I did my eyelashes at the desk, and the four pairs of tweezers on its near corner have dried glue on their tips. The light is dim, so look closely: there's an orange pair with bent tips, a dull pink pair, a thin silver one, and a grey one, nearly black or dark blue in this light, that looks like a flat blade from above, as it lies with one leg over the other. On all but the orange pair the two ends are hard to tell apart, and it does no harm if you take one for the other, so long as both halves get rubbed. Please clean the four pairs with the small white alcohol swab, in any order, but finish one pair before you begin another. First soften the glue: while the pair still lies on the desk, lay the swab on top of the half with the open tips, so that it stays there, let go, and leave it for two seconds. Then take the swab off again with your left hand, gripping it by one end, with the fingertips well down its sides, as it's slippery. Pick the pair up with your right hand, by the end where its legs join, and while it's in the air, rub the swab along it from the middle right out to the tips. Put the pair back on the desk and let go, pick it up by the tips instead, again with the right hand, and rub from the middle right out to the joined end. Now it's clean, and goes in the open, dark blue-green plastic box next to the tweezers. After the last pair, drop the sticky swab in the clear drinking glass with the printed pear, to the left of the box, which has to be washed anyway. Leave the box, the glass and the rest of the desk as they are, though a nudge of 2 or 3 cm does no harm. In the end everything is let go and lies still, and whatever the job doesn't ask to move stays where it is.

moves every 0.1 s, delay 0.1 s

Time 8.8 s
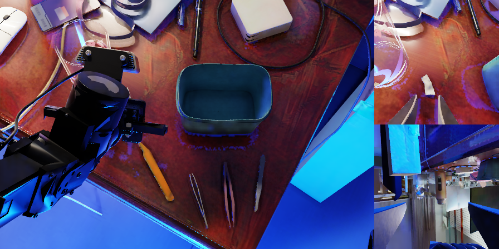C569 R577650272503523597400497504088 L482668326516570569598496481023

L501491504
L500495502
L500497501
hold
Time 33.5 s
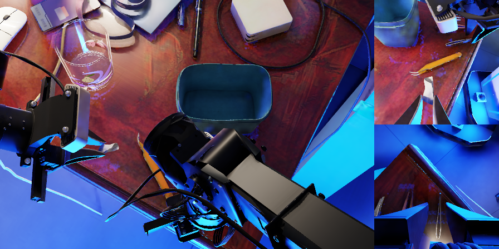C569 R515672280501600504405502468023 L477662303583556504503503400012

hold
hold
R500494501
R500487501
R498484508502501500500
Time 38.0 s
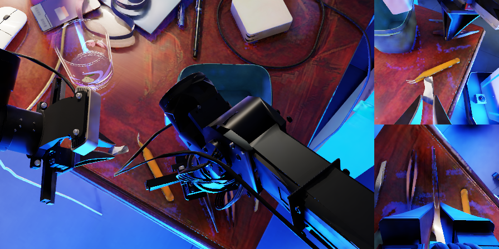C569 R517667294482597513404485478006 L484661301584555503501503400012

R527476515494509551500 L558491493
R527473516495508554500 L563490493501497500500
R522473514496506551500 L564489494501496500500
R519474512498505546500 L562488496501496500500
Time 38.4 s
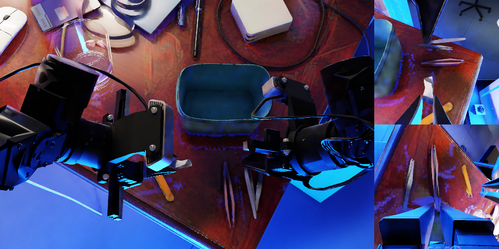C569 R531663298431571513428430498006 L508657295584554501499504400012

R508481507500502531500 L553493498500496501500
R502485504501500519500 L544495499500496501500
R496488502502498510500 L526497503500496501500
R496492501502499506500 L513499505501496501500
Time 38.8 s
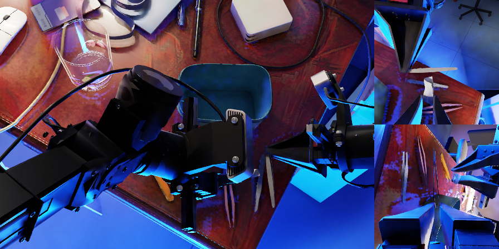C569 R534660299415551516449414502006 L526655292584555501500503400012

R496493501502499505500 L503501507501496501500
R496493501502499504500 L501501506502497501500
R495492502502498504500 L500500505
R496492502502498504500 L500500505
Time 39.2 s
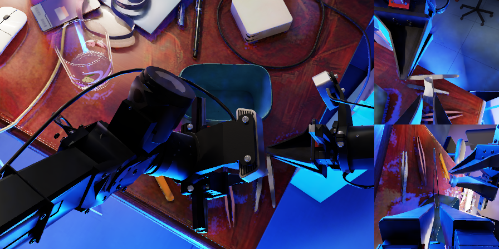C569 R534660300415550516449414502006 L527655292583555502501503400012

R496494501502499503500 L500500505
R498498500 L500500505
L500500504
L500500502
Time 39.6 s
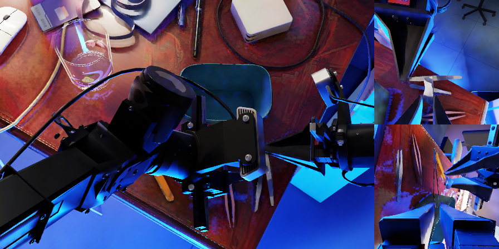C569 R533659300414548516451413500006 L527655293583556504502504400012

hold
hold
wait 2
L503503500
L507505501
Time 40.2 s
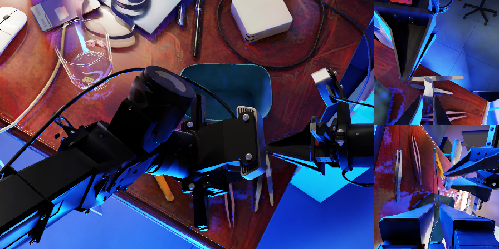C569 R533659300414548516452412500006 L527656294583556505503505400012

L510509501
L511509501
L509507500
R498498500 L506507498
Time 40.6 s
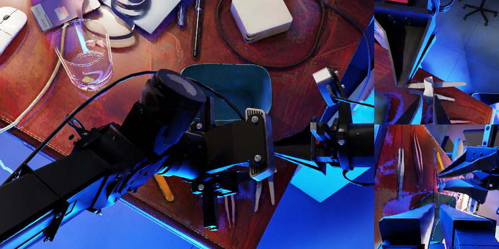C569 R534659300415549517450413500006 L530657294584555505503505400012

R497496501 L503507495
R497496502500499503500 L503508492
R497496502500499503500 L503510487
R496495503500499503500 L503511482497501502500
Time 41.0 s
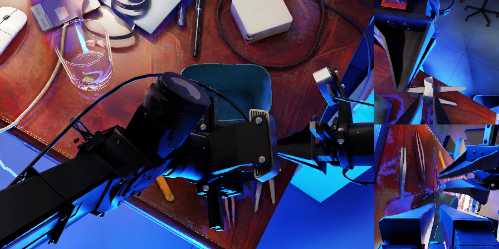C569 R534660301415550516450414501006 L531658294584554507504507400012

R496493505501499503500 L503511478497501502500
R496493505501499503500 L503512478497501502500
R497494504500499503500 L502512479497501502500
R497495503500499503500 L501511482497501503500
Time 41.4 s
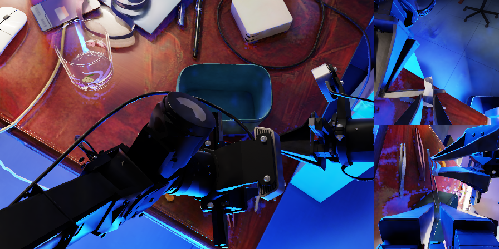C569 R534660303415550517450414499006 L533659288584553506503506400012

R497495502499499503500 L499508486498500502500
R497495502499499503500 L498506488
R497493502 L492503491498499503500
R498492501500499501500 L486500494499499503500
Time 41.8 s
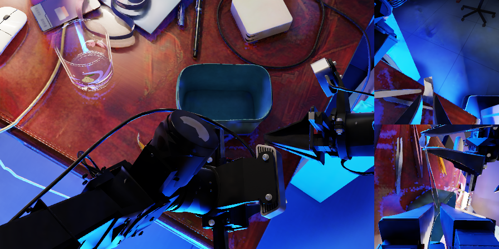C569 R532657304412546515454411498006 L532662283583556504502504400012

R497494505505494493500 L474497496499495507500
R494491508511488488500 L464500497498491512500
R488495512519479481500 L463506496496489516500
R486502514523474477500 L467509496496489516500
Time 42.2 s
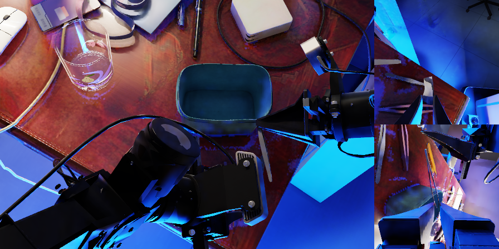C569 R528650309415551510448417479006 L522661282575565511511503401012

R483504515528469473500 L479510498496490515500
R483504516530466471500 L490508501497491513500
R483502518531465470500 L501508507496489516500
R485503517531465470500 L506511511495485521500
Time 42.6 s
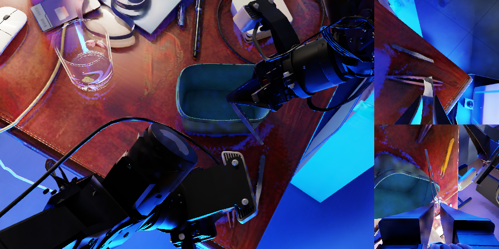C569 R519647320432573501448452429006 L518663283561578517523504403012

R489504516528469472500 L502511507495488517500
R493504515525473474500 L496508501497494509500
R499512512518480479500 L494505500498497504500
R504519509513486484500 L496502501
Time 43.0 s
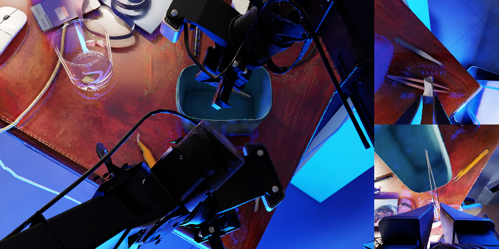C569 R510644327452587507471491405006 L519665285547586520531505405012

R508524507507494489500 L497501501
R509525507504499493500 L498501500
R508526506504500495500 L498501500
R508526507504500496500 L498501500
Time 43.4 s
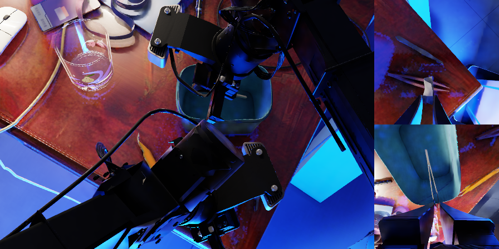C569 R510655326457590506477495403006 L519666285546586520532505405012

R507528508504501496500
R507528507504501496500
R508522507504501496500
R508514508504501496500
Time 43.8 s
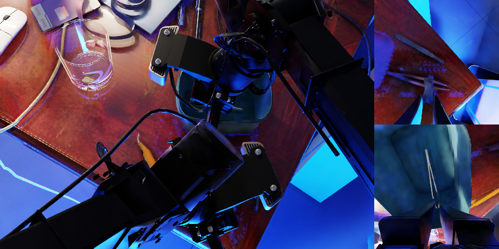C569 R510665327457590506477495403006 L518666285546587520532505405012

R508506507504501496500
R509503506503501496500
R509502505502501496500
R509501505503501496500
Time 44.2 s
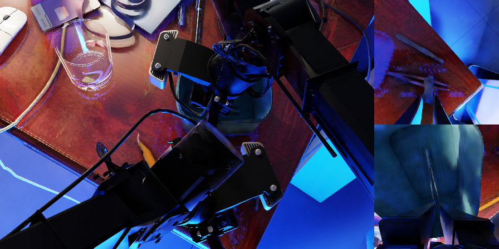C569 R510667327457590507477496403006 L518666285546587520532505405012

R509501504503501496514
R509501504502501496508
R507500504502501497500
R504500502
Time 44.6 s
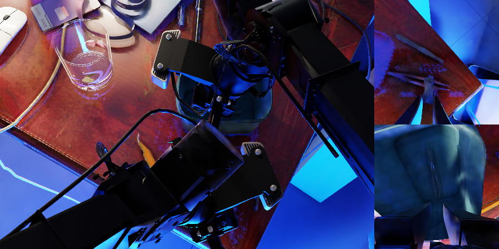C569 R512667328459591509476499403015 L518666285546587520532505405012

hold
hold
hold
R500492500
